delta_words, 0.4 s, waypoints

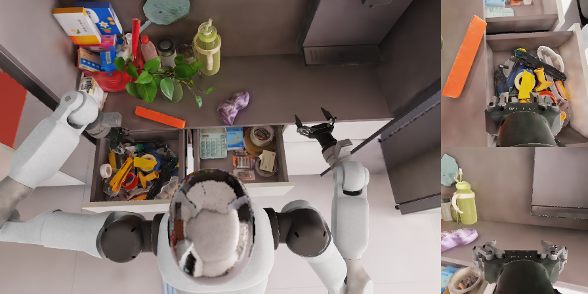R 324 934 485, -26 27 93, 96 0 28, 102. L -343 1008 368, 24 97 -3, -3 -2 -100, 51. Camera 1036, 0 94 34, 100 0 0

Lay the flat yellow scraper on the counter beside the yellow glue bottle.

L left 5 down 31 near 33 tipaway 3 cw 12 tipleft 14
